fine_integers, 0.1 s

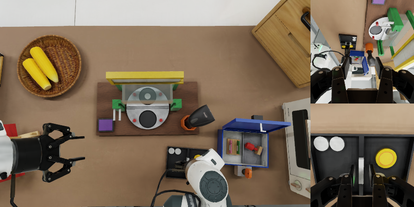R 342 -117 15, -1 2 -100, -8 -100 -2, 28. L 437 225 311, 3 -60 -80, 100 5 0, 53. Camera 484 11 870, 13 1 -99, -1 -100 -1
34151,-11717,1500,-31167,1313,111,2810,43697,22522,31085,18004,18881,-5992,5335

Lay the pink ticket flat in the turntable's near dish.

34164,-12296,6212,-31171,1401,-15,2826,43693,22523,31086,18011,18878,-5992,5350
